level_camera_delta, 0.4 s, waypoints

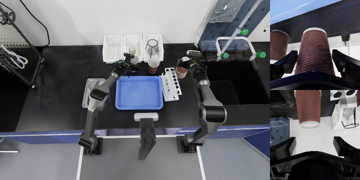R 343 813 636, 2 58 81, -100 -7 7, 85. L -25 942 700, 30 71 64, -93 5 37, 75. Camera 1047, 0 89 46, 100 0 0

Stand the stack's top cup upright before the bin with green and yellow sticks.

R511520497495499495501 L503513503506504505499
